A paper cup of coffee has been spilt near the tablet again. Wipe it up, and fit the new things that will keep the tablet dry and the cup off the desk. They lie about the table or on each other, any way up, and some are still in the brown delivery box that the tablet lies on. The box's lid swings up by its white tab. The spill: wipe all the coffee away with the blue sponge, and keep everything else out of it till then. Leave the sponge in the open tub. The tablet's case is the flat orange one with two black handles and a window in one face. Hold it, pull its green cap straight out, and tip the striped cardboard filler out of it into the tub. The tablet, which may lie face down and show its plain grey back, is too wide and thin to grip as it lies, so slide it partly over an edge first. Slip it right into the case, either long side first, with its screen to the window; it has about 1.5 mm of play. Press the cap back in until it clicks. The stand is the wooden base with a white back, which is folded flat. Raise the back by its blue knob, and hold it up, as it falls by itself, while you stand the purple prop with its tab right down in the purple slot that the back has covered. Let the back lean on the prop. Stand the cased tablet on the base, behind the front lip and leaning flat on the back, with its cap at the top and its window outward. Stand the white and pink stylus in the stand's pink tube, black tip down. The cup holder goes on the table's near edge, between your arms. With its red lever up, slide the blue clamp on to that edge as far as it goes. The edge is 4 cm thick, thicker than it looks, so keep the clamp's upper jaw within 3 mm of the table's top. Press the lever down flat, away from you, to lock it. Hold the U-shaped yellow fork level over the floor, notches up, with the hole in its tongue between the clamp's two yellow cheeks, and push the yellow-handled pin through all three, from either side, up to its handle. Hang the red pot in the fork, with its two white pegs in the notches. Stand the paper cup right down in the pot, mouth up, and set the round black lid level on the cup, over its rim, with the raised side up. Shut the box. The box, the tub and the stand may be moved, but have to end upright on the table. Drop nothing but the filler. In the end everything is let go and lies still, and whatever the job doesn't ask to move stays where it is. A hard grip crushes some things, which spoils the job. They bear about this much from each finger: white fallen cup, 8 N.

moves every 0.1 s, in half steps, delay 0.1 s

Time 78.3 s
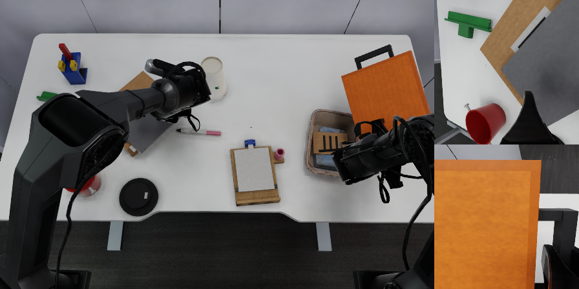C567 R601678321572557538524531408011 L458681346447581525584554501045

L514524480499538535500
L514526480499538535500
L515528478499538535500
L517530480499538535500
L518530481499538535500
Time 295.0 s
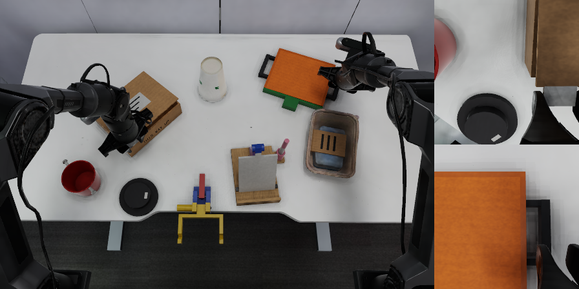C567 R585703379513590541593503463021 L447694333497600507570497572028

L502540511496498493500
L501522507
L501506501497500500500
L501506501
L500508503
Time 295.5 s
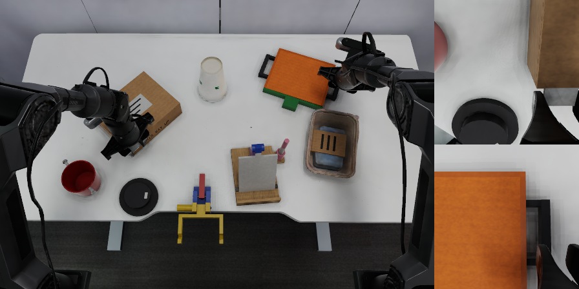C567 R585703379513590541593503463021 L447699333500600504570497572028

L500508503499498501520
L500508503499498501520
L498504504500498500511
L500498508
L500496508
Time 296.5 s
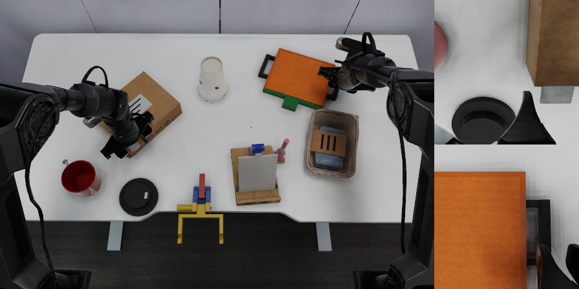C567 R585703379513590541593503463021 L447696333501600504569496572047

L500458503
L500480506
L501490507
L501490507
L501490507
L501490507
L501490507
L501490507
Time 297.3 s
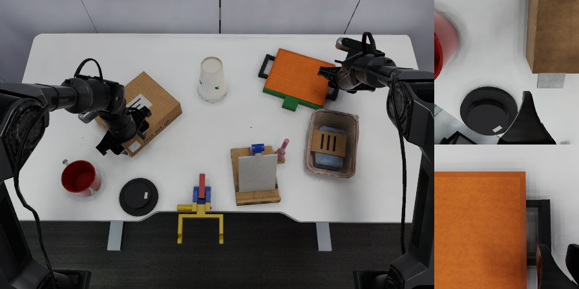C567 R585703379513590541593503463021 L447691333500600503569498572047

L500492506
L500494503
L501496501
L501496501
L500496503
L500496503
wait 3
L492488497509496489495
L484478491515492481495
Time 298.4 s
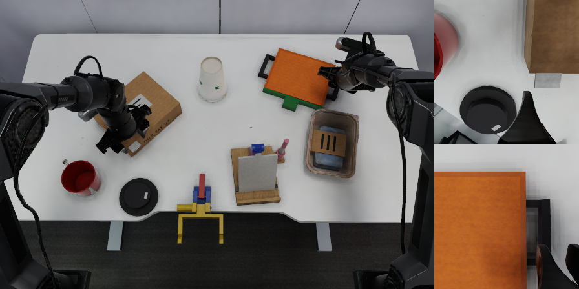C567 R585703379513590541593503463021 L447690333500600503569498572046

L474474480527488476494
L466474474534486478494
L461478468540488488494
L455480468543490499494
L457488466540498515494
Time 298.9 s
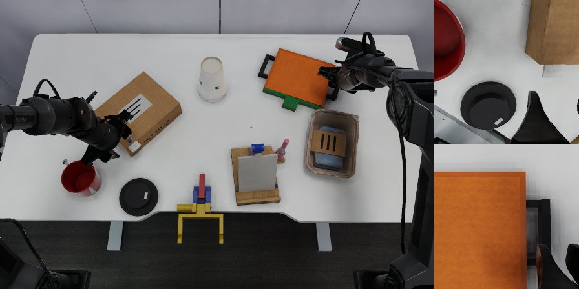C567 R585703379513590541593503463021 L442684327513597522563474574036

L458494468535504527494
L456502469526508535495
L459506469519512542500
L459514469509514546500
L461518468500514545500
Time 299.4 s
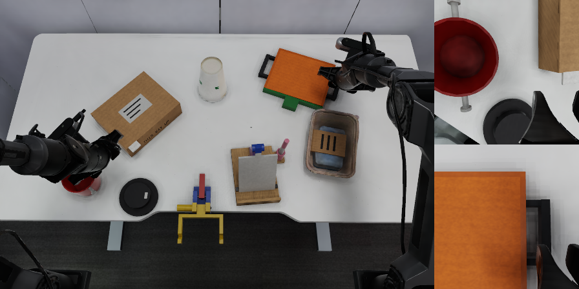C567 R585703379513590541593503463021 L435684320498591542571472564028

L466518471497510535500
L469520471492510534500
L472518472492510534500
L473516473493510531500
L473516479491510535500
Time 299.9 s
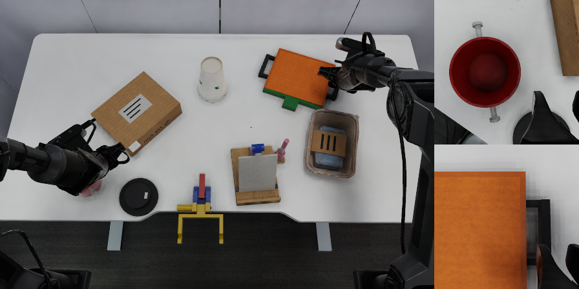C567 R585703379513590541593503463021 L431686317482589543581489557028

L473516484491512541500
L475516487489512539500
L478512490492510534500
L484508491495506521500
L485504489497502511500
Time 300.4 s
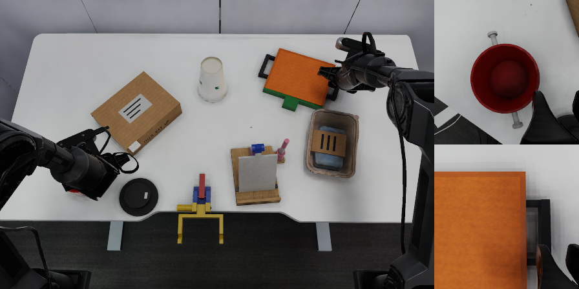C567 R585703379513590541593503463021 L428690314467586540586510550028

L488502492498500507500
L489502494
L489502494
L489502494
L489502494
L489502494
L489502494
L489502494
L492502494
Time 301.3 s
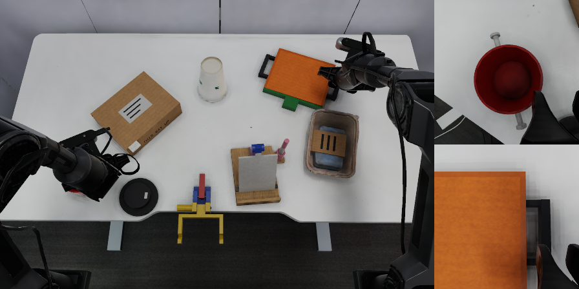C567 R585703379513590541593503463021 L428690314465585540586512550028

L495502494
L497502494
L497500494
L497500494
L497502494
L499502496
L499500496
L499500496
L497500497
L497500497
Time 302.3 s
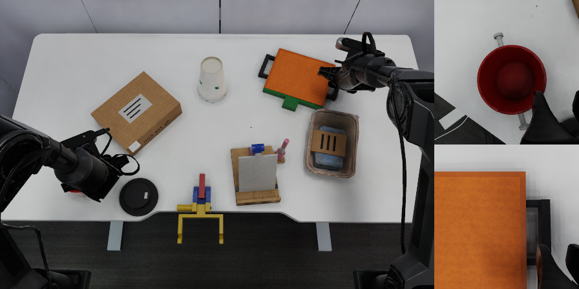C567 R585703379513590541593503463021 L427690314464585539586513550028

L497500497
L490516507500498500500
L481530517501498501500
L483526518
L485524522
L488524519
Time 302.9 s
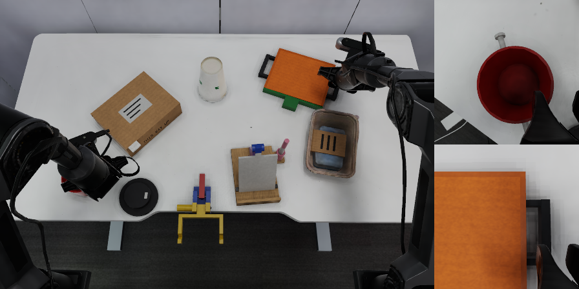C567 R585703379513590541593503463021 L425694315463585539585515550028

L488526519
L489524518
L491520516
L491516514
L491514514
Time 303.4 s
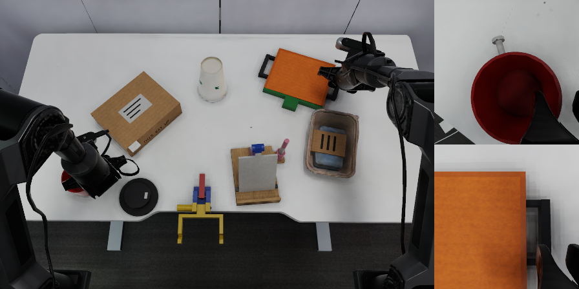C567 R585703379513590541593503463021 L423699317463584539585515550028

L492512512
L495508507
L500502500500500497500
L501500499500500497472
L500500500500500497472
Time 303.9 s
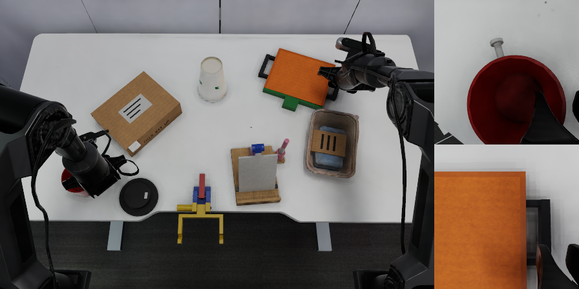C567 R585703379513590541593503463021 L422701318463584539586514550021

L500500500501498499486
L500500500501498499494
L500500500500498497494
L497500500500500497494
hold
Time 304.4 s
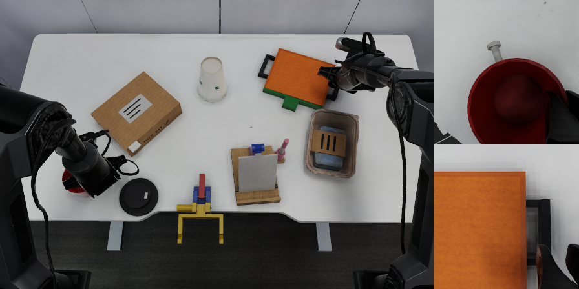C567 R585703379513590541593503463021 L422701318463584539585514550006

hold
hold
hold
hold
hold
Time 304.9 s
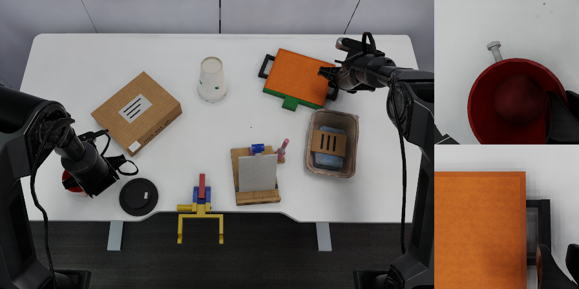C567 R585703379513590541593503463021 L422701318464584540586513550006

L502470493
L505440488496500498494
L513418494499510501494
L520414501500520503494
L535436509503534503494
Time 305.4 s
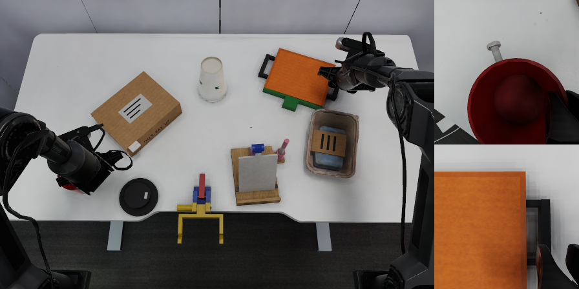C567 R585703379513590541593503463021 L423691318466585540587512549006

L546460512504544504494
L555476513505548506494
L559480515505552506494
L560480513507552505494
L562482512508552506494
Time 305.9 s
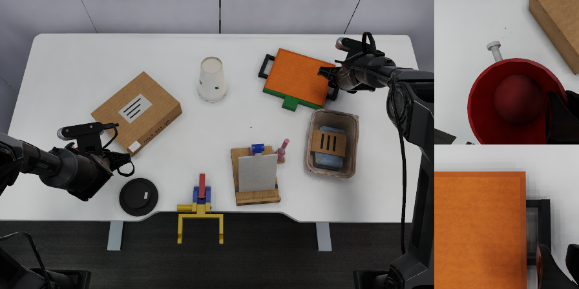C567 R585703379513590541593503463021 L431684319477584550597513522006

L565484506507552505494
L566484505508550503494
L566482502508550503494
L568484498508550503494
L570484494508550503494
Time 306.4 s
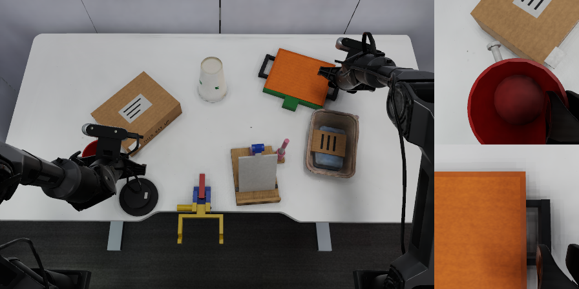C567 R585703379513590541593503463021 L443683318494582557598515488006

L570486491508550503494
L570486488508550503494
L570486485510550502494
L570488483510550502494
L569488478508552500494
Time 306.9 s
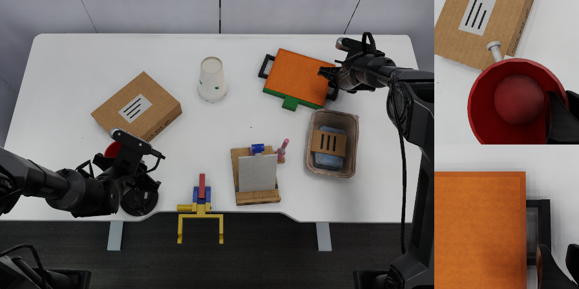C567 R585703379513590541593503463021 L455682313513581557588517456006

L569490473508552500494
L570492467507552502494
L569494463506550500494
L565498458506550500494
L561502451503550500494
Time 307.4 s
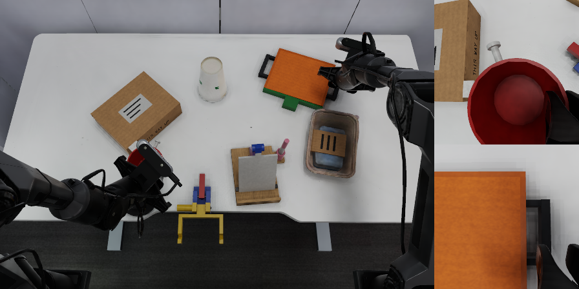C567 R585703379513590541593503463021 L466682306530581550567519429006

L558506448501552501494
L554508443501552501494
L553508439501552501494
L550508433500552500494
L548508433500550500494
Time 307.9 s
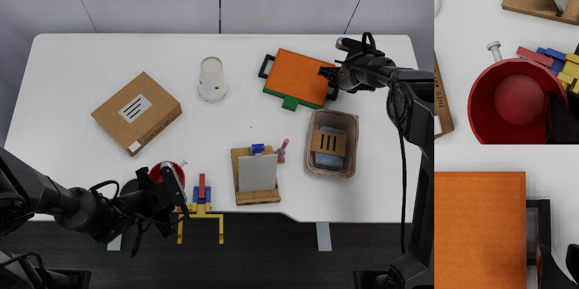C567 R585703379513590541593503463021 L475684295544582536538519409006

L543508432499550499494
L541508429497550500494
L535508425497550500494
L531510424497550500494
L519508446497536500494
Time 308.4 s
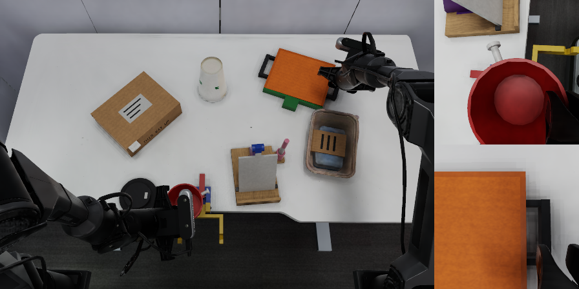C567 R585703379513590541593503463021 L481686282552584517505516401006

L515506451497532500494
L514504453499530499494
L513506451497530500494
L511504461499522499494
L509504468499518499494
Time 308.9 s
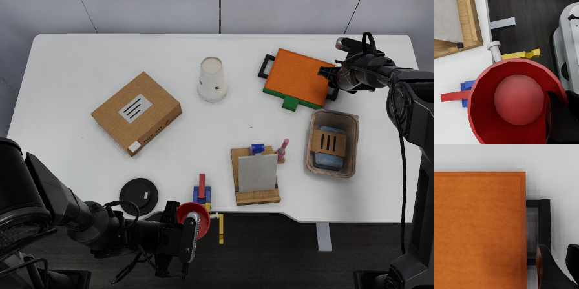C567 R585703379513590541593503463021 L482688273553585503484513402006

L509504471499516499494
L509502474499516499494
L510502475499516499494
L508500479499514499494
L509500489500508497494
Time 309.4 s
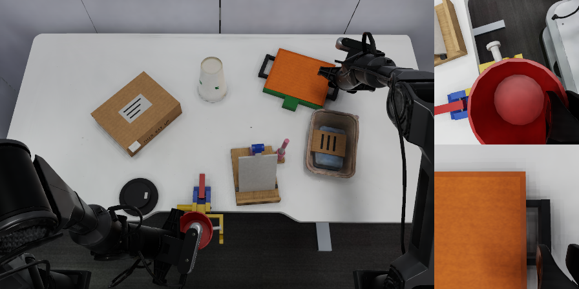C567 R585703379513590541593503463021 L482688268552585497475512404006

L510496502
L511496506503502497494
L511496506
L512496505
L514494506
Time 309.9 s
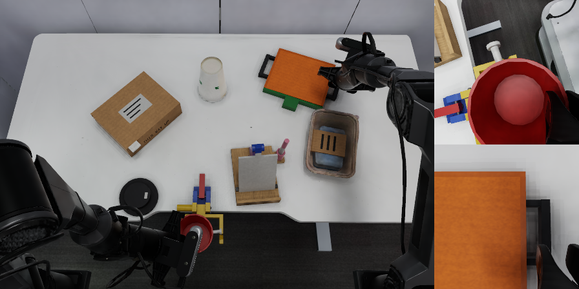C567 R585703379513590541593503463021 L482689267551586495472511405006

L514494506
L514494506
L514494506503500495494
L514494506503500495494
L514494506503500495494
L514494506
L514494506
L514494506
L514494506
L512496505
L510496505
L507498502
L504500502
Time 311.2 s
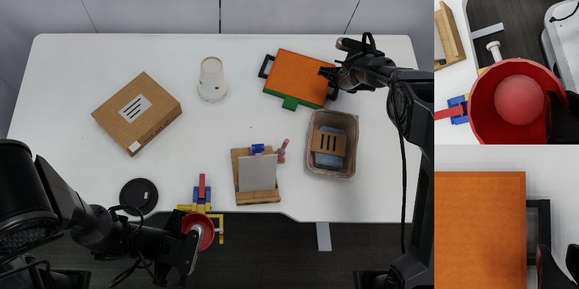C567 R585703379513590541593503463021 L483688268553585496473513404006

L503500500
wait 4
L505518503503508503494
L509534508504516504494
L507548510505514503494
L504554510505508503494
L501554507
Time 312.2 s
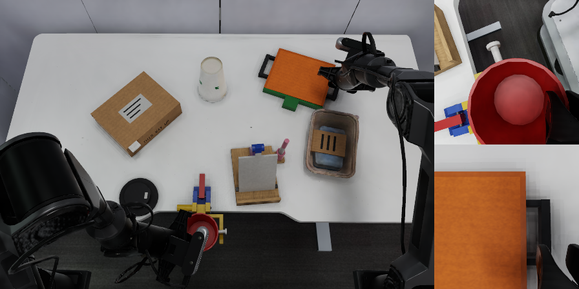C567 R585703379513590541593503463021 L484694269551586494466514407006

L501548507
L501538507
L500530506
L500524506
L500520503
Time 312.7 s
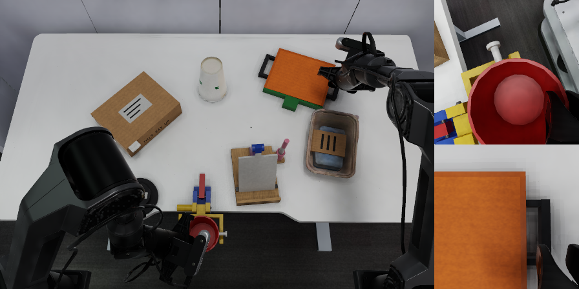C567 R585703379513590541593503463021 L484703269550586495465515407006

L500518503
L500518503
L497510497499500501494
L493504493497502503494
L493500493
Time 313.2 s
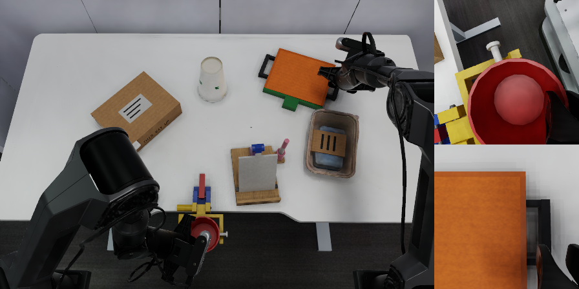C567 R585703379513590541593503463021 L485706270551586495465515407006

L493500495
L493500495
L493500495
L493500495
L493500495
L493500495
L493500495
L495500497
L496500498
hold
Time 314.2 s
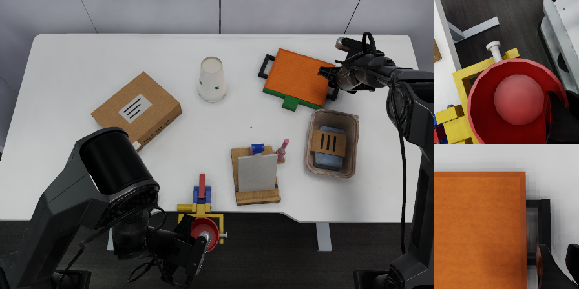C567 R585703379513590541593503463021 L485706269550586494465514408006

hold
L497498497
L497498497
hold
L495500494
L491500492
L495500497
L501498501
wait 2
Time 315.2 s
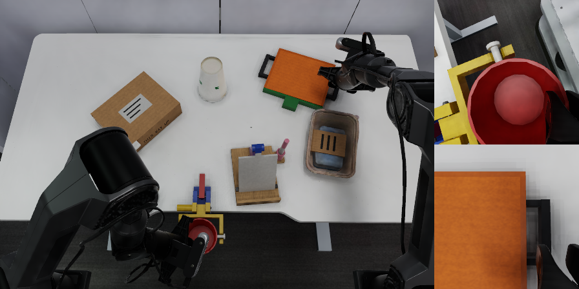C567 R585703379513590541593503463021 L483706269549587494465513407006

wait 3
L505506503
L505514503499500499494
L507518505
L505520503496500498494
L504520502
L504518502
L503510500
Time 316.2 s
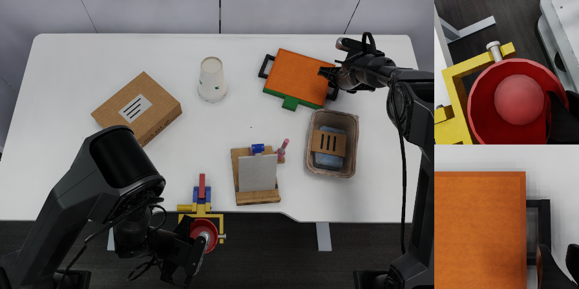C567 R585703379513590541593503463021 L484709269549587492464512407006

L501502499500502500494
hold
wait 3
R505518509 L500502500500500500514
R512536516 L500502500500500500514
R514546522 L500502500500500500510
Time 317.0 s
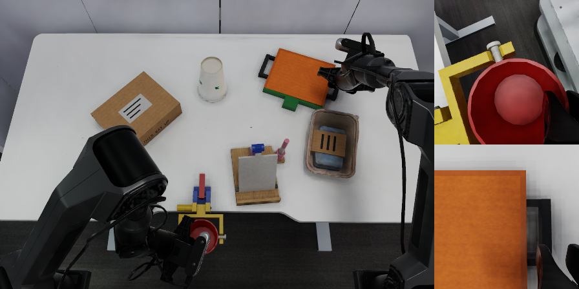C567 R585705379513591540593503463021 L484710269549587492464512407013

R516546526
R516536524 L486486499
R514528522 L477472499500500503500
R512520519501502501500 L470464497
R511512515 L471472491497502505500
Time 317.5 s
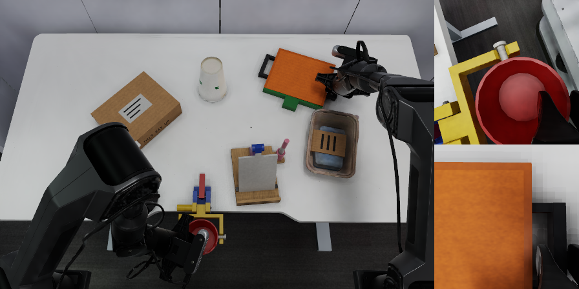C567 R587714382513591540593502464021 L483707270550586493465513407019

R508502512 L472478490497502505500
R507494507 L474480491
R505494506 L476482492
R504494504 L478486493
R504492504501500499500 L479486492496498504500
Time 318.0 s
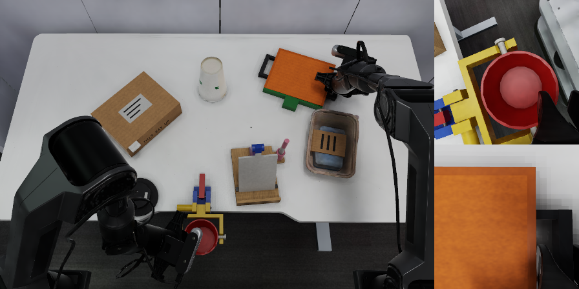C567 R587715383512591540593503464021 L480702270550586492464513408019

R501492504 L479488492496498504500
R503492503501500499479 L486494494
R501492504501500499479 L493500495499500501500
R501494504501500499490 L495504494
R501494504500500500490 L496502496
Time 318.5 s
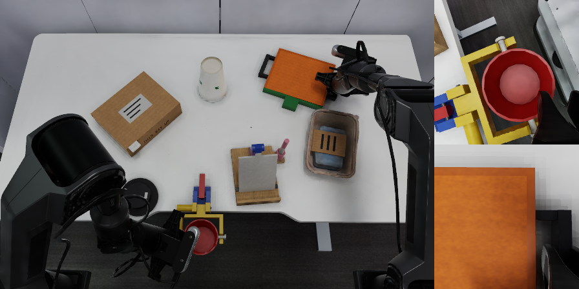C567 R587715383513591540593503464011 L479700270550586492464512407019

R501494504500500500490 L496502496
R501494504 L493504495
R501492504 L493504495
R503492503 L493504495
R501492504 L493504495
R501492504 L493504495
R501492504 L493502495
R501494504 L495502497
R501494504 L496502498
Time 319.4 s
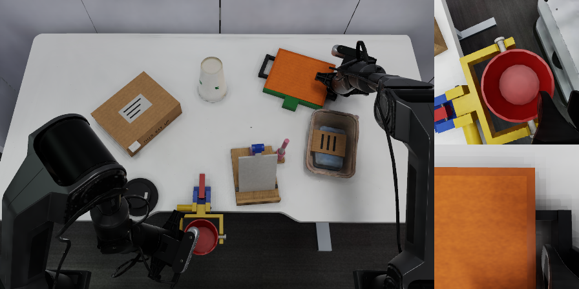C567 R587715383513591540593503464011 L479700270550586492464512408019

R503494503 L497502497
R501494504 L497500497
R501494504
R501492504
R503494503
R503494503
R500462500 L493466504504494504500
R500432494 L491432508508490506500
R481398485505502506490 L491398514512482505500
R460370488516504512490 L489384518514478504500
R444352488527506518490 L497372524516472497500
R431348486534506523490 L504368529516468491500
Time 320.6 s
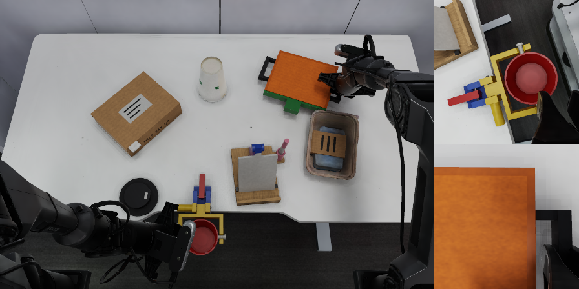C567 R585705376512592537593503464011 L479682273550586504472520406019

R426352480537506526490 L501364528513466488500
R428356473537506526490 L503358530511462485500
R428358471539504529490 L500358527501456483500
R428358471541504531490 L499360525495452483500
R428356471542502532490 L496368522491452487500
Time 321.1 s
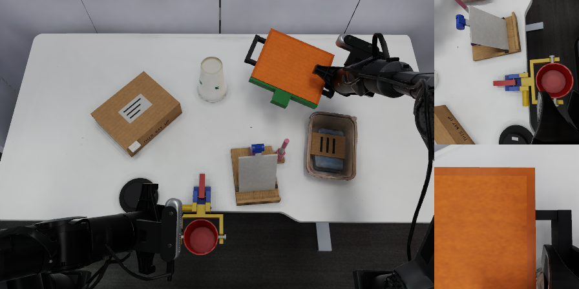C567 R571682366500586551591521465011 L479654278554580525499530405019

R427356469543504536490 L493372519486452488500
R424356469545500538490 L493380519482452489500
R422356467545496538490 L495384518481454490500
R421354463545494541490 L498398518478454490500
R420354462546492542490 L498408518475454490500
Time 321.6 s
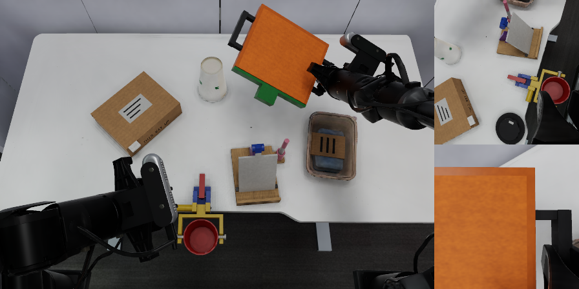C567 R558661356485572568586544473011 L479630282550579535532521407019

R421358460544490544490 L501416516472458487500
R421358460544490546490 L505416514471462483500
R423362459541490549490 L508420512472466477500
R424362458540488550490 L509422510473468473500
R427364455537486553490 L512422511475474469500
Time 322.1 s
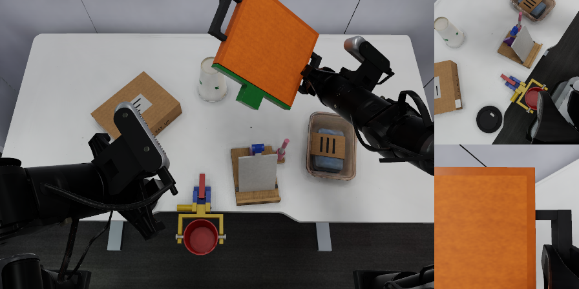C567 R543641346465550579574566491011 L480613285550579534557499418019

R429364454535486554490 L515420511476478465500
R429366451534482553490 L516416512480480459500
R429368451533480551490 L518412511483484457500
R433368450530478554490 L518406511486484454500
R434370447527476554490 L518400511486486451500
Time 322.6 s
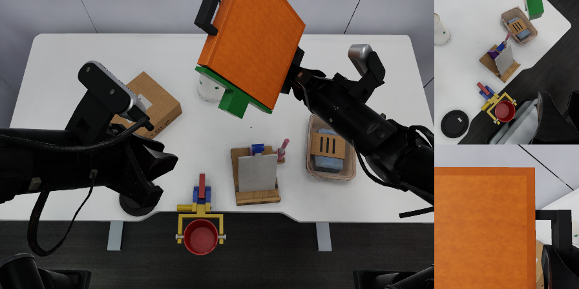C567 R528623336446524580553584511011 L483599287563571531566472431019

R435372445524474554490 L516398512486486451500
R435374443523472552490 L516398512487488453500
R437368441523470552490 L519400512489490451500
R438362440524470554490 L519400512489490451500
R448376448521472548490 L520402517489492451500
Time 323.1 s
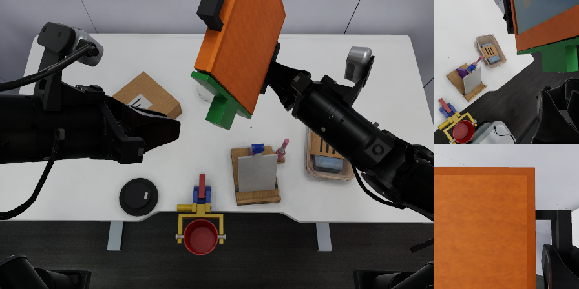C567 R514606327430500571525594525011 L486582290579553531560444443019

R456388456519476542490 L522402518487494453500
R479418476511486530490 L522402518489496451500
R496448493507496520490 L520400517489498451500
R504460499505500514490 L518398517491498451500
R504462499506500513490 L518396517491500451500
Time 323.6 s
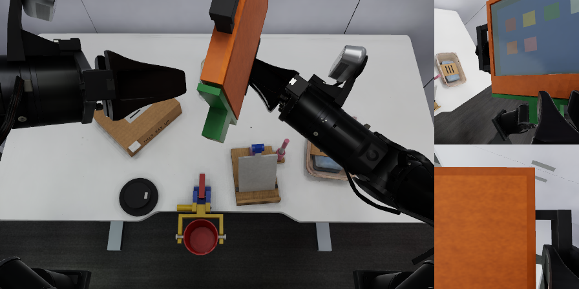C567 R507597321424486563508595531011 L489565294591529531541422453019

R504462499506498513490 L516398515491502451500
R504462499506498513490 L516400515491504451500
R503462497506498513490 L509426510495504464500
R503462497508500512490 L507432507496504469500
R503462497508500512490 L507438507496506471500
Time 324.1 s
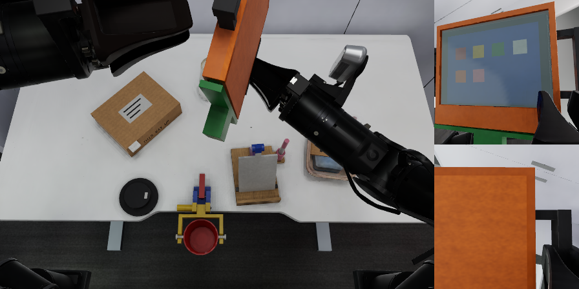C567 R507597321424486563508595530011 L492550297596503529515410460019

R503462497508498512490 L508438506497506473500
R503462497508498512490 L505448503498504477500
R502462496508498512490 L503454503500504482500
R502462496508498512490 L503460500499504484500
R502462496508498512490 L503462500501504486500
